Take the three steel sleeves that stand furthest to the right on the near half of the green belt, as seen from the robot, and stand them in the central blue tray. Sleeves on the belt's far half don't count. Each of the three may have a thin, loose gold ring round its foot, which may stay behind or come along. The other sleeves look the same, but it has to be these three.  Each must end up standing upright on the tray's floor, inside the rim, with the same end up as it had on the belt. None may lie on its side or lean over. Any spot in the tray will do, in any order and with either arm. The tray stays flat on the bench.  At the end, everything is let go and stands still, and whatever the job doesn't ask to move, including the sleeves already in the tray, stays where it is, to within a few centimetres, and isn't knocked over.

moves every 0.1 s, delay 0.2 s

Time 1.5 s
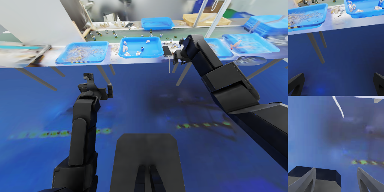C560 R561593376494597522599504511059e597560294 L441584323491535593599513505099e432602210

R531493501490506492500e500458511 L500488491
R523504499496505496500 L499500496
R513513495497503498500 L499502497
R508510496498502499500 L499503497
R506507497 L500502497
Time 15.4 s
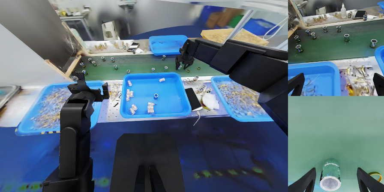C560 R567610375500600500600500508059e593537305 L438579314490532594599513506099e429604203

R496501501
R496501501
R496501501
R496500500
R497500500
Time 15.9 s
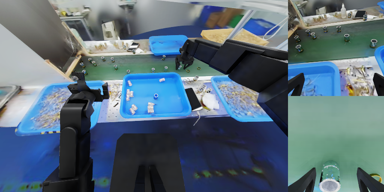C560 R567610375500600500600500507059e592537306 L438579314490532594599513506099e429604203

hold
hold
R499499500500500500460
R499499500500500500460
R499499500500500500464
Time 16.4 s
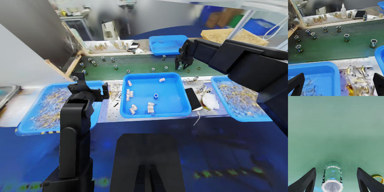C560 R566611375500600500600500508053e592537306 L438579314490532594599513506099e429604203

R499499500500500500485
R499499501500500500489
R499499501500500500489
R499499500500500500489
R500481500
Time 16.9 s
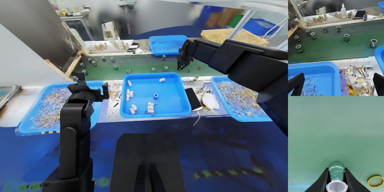C560 R566611375500600500600500508022e592537306 L438579314490532594599513506099e429604203

R500463499
R491451488
R488451475
R482474465501497501490
R478490464501496501490e518486491
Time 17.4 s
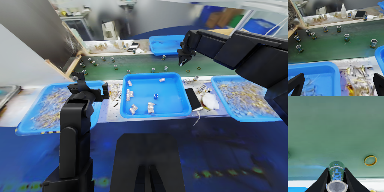C560 R564597373501600499600499505022e595531305 L438579314490532594599513506099e429604203

R477497463501496501490e513486494
R491497475501496498490
R491496477
R488498472
R483499464e507491496
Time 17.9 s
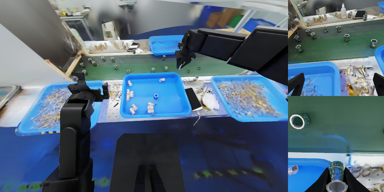C560 R555593358500600500600500507022e603526302 L438579314490532594599513506099e429604203

R487501474e503488499
R491501474500497498490
R489500474
R481503464
R486503473
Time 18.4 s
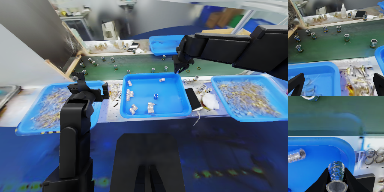C560 R549593346501600501600499506022e604524301 L438579314490532594599513506099e429604203

R489515477499497501490
R493522483e498511500
R493525481e498513500
R495519484
R493515487
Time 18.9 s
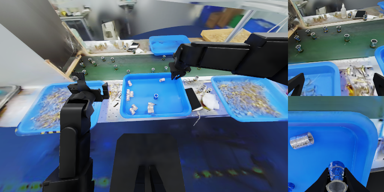C560 R544597336500600502600500506022e604527301 L438579314490532594599513506099e429604203

R494514491
R496512495
R498511497
R499511498
R499511498
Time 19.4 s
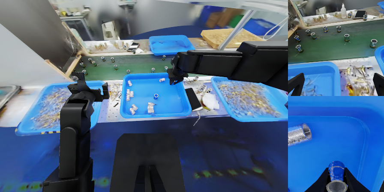C560 R543603332500600500600500507022e603531301 L438579314490532594599513506099e429604203

R500511499
R500510500
R501508501
R501505502
R501503502
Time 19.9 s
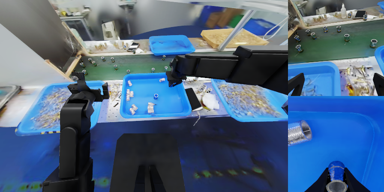C560 R542607331499600500600501508022e603533301 L438579314490532594599513506099e429604203

R502503502
R501503502
R501503502
R501503500
hold
hold
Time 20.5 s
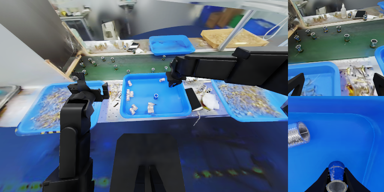C560 R542608331500600500600500508022e603534301 L438579314490532594599513506099e429604203

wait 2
R500502500
R500504500
R500503500500500500521
R500501500500500500521
R500501500500500500516
hold
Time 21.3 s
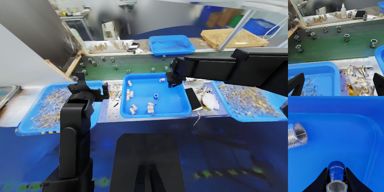C560 R542609331500600500600500508032e603534301 L438579314490532594599513506099e429604203

hold
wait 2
R500485500
R500470500
R498462516501500501507
R497461531502499501507
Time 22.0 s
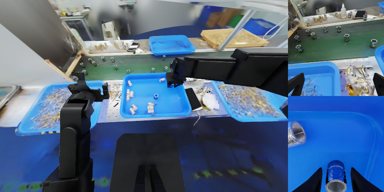C560 R543607331501600499600500507041e602534301 L438579314490532594599513506099e429604203

R499477537
R500489541
R501496536
R503497537
R503496539
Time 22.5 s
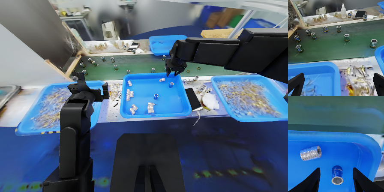C560 R540596345499600501600500509047e598525305 L438579314490532594599513506099e429604203

R502495538
R503496533
R503496528e482488508
R504496524e484488507
R504494521
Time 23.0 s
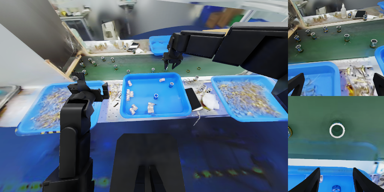C560 R539597361499600500600501509047e589524309 L438579314490532594599513506099e429604203

R503495517
R502497511
R502498509
R501499507
R501501507e491493503
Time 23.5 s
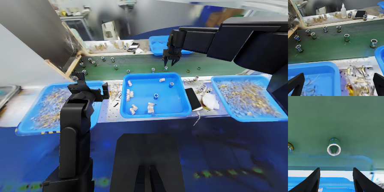C560 R540597368500600501600500508047e583522311 L438579314490532594599513506099e429604203

R501502507e490493503
R503499509
R501496508
R501495505
R500496502
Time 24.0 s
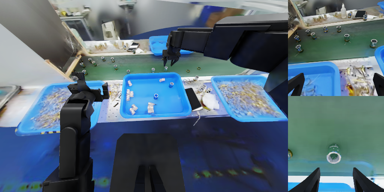C560 R540599371500600500600500508047e580521312 L438579314490532594599513506099e429604203

R500495502
R500495501
R500495501
R500496501
R500498500
hold
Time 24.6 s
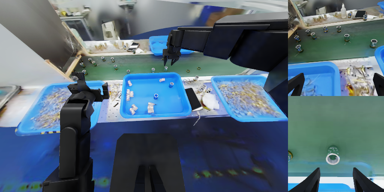C560 R540598372500600500600500507047e579521312 L438579314490532594599513506099e429604203

hold
R498510500
R497518501
R496522501
R497523498498500500500
R499519498
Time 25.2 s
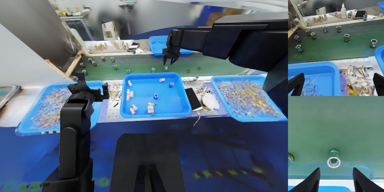C560 R539599373500600502600500508047e579522312 L438579314490532594599513506099e429604203

R502514499
R502514499
R500514498
R500514498
R500513498
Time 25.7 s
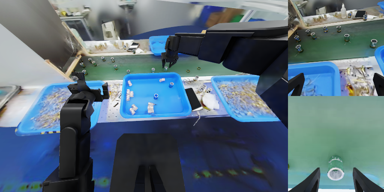C560 R539605373499600501600501508047e576525313 L438579314490532594599513506099e429604203

R501512498
R501510498
R500507498
R500505499
R500505499
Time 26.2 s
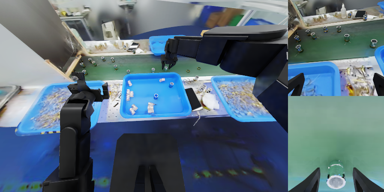C560 R538608373499600501600501508047e575527313 L438579314490532594599513506099e429604203

R500505498
R500505498
R500505498
R500503499
hold
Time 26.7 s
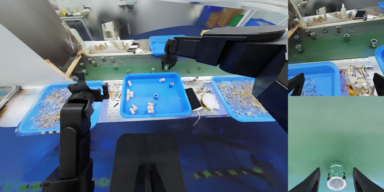C560 R538609373499600500600501508047e575528313 L438579314490532594599513506099e429604203

hold
hold
R500500500500500500463
R500500500500500500463
R500500500500500500476
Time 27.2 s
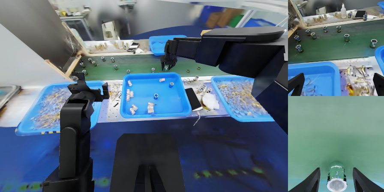C560 R538610372499600500600501507041e575528313 L438579314490532594599513506099e429604203

R500500500500500500489
R500500500500500500489
R500500500500500500489
R500483500
R499467499
R491452493
R482444486502498501490
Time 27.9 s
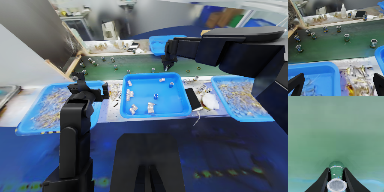C560 R538608372500600499600500506022e575527313 L438579314490532594599513506099e429604203

R476463475501496501490
R471484469500496501490
R470494467499496502490
R470496468499496502490
R469496468499497502490
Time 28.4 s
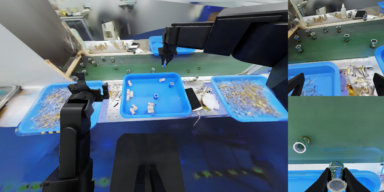C560 R530592364502600501600498506022e578517313 L438579314490532594599513506099e429604203

R469498467499497502490
R465501466499496502490
R464504465499495502490
R466506466499495502490
R474513472499496501490
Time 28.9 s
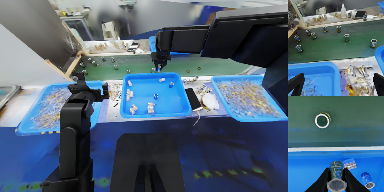C560 R519592351502600502600498505022e576519313 L438579314490532594599513506099e429604203

R481518479499497501490
R487519485
R490515488
R491509492
R493506494
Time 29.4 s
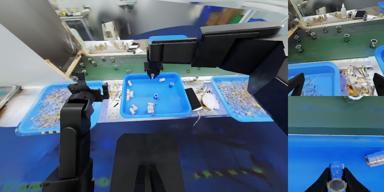C560 R511600342502600501600498508022e571526314 L438579314490532594599513506099e429604203

R496506497
R498506498
R498506499
R497506499
R498506500
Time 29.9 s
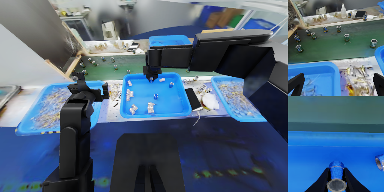C560 R509605339501600500600499509022e570530314 L438579314490532594599513506099e429604203

R499505501
R499502502
R499499502
R499498502
R499498502
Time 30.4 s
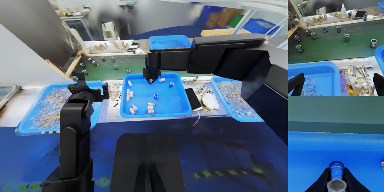C560 R509607339501600499600499509022e570532313 L438579314490532594599513506099e429604203

R499498502
R499499501
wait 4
R500501500
R500502500
R500502499499500500521
R500502499499500500521
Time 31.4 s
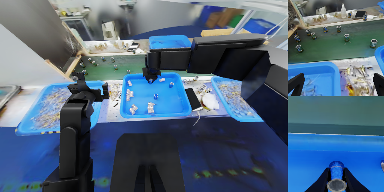C560 R508607339500600500600500509022e570532313 L438579314490532594599513506099e429604203

R500501500500500500516
hold
hold
hold
hold
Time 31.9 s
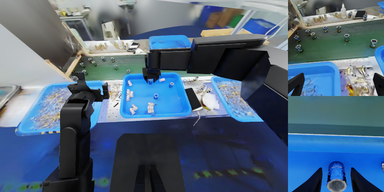C560 R508607339500600500600500510041e570531313 L438579314490532594599513506099e429604203

R500487500
R501472500
R503464515501499500507
R505461530502499501507
R511477538
R515492542501503500500
R515499536500503499500
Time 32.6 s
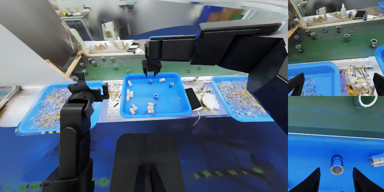C560 R508596345499600501599501512047e569524314 L438579314490532594599513506099e429604203

R512500530500503498500
R509499526
R508497523
R508496521
R508496518
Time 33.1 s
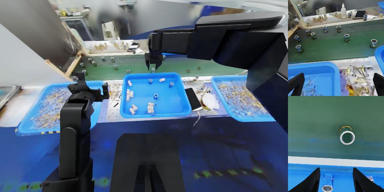C560 R511596359498600499599502511047e566522315 L438579314490532594599513506099e429604203

R506496513
R505497510
R505499510
R505500510
R505501509
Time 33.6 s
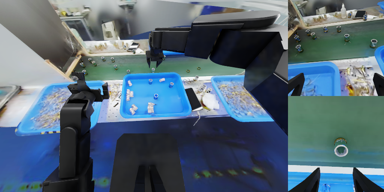C560 R513597364498600499599502510047e564521315 L438579314490532594599513506099e429604203

R505502509
R504500507e494493501
R504500504e496493501
R503498502
R502494504
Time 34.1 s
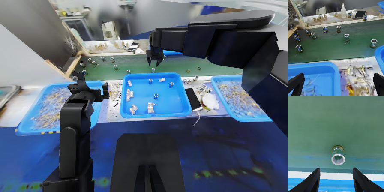C560 R514598367499600499600501510047e562521315 L438579314490532594599513506099e429604203

R502494503
R502495503
R501497502
hold
hold
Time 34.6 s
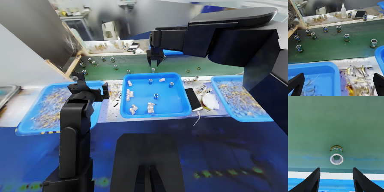C560 R514597368500600500600500510047e561520315 L438579314490532594599513506099e429604203

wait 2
R500510499
R501518499
R501522498
R500524495
R500520496
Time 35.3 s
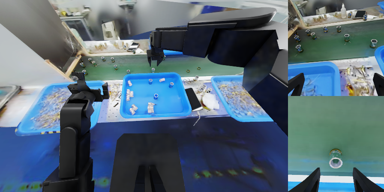C560 R514599369500600502600500510047e561521315 L438579314490532594599513506099e429604203

R499514498
R500512499
R500513498
R500514498
R500514497
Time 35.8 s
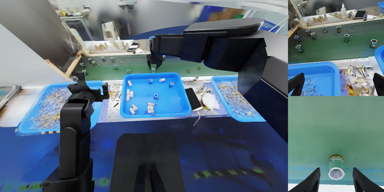C560 R514605368499600501600501509047e560525315 L438579314490532594599513506099e429604203

R500512497
R500508497
R500506498
R499505498
R499505498
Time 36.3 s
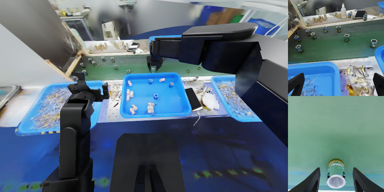C560 R514608368499600501600501509047e559527315 L438579314490532594599513506099e429604203

R499505498
R500505498
R500504498
R500502499
hold
hold
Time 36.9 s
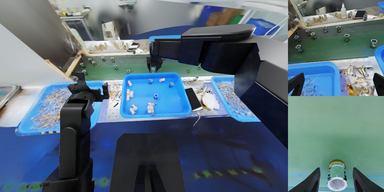C560 R514609368499600500600501509047e559528315 L438579314490532594599513506099e429604203

hold
R500500500500500501463
R500500500500500501463
R501500500500500500476
R501500500500500500489
R501500500500500500489
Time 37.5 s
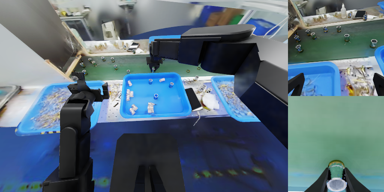C560 R514609368499600500600501510022e559528315 L438579314490532594599513506099e429604203

R501500500500500500489
R501484500
R501469499
R500454490
R503446483
R505462471501497502490
R502480461499496502490
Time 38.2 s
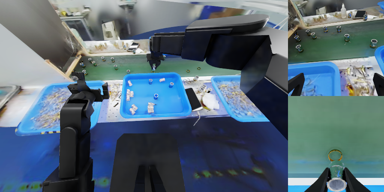C560 R515600366502600501600498508022e562523315 L438579314490532594599513506099e429604203

R500490459498495502490
R499494459499494502490
R502495459499496502490
R503496459499496502490
R503500460499495502490
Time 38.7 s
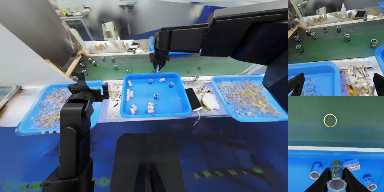C560 R519592350501600501599499510022e576517313 L438579314490532594599513506099e429604203

R503506457498495501490
R504509459498496501490e518517494
R502514468498496502490e513521495
R501518479499497502490
R502517486
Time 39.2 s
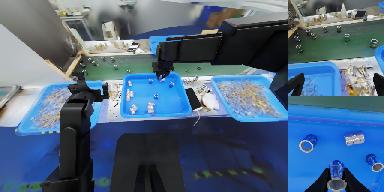C560 R521595334500600501599499514022e584521311 L438579314490532594599513506099e429604203

R502513490
R502509492500498500490
R502508495
R502507498
R502508498
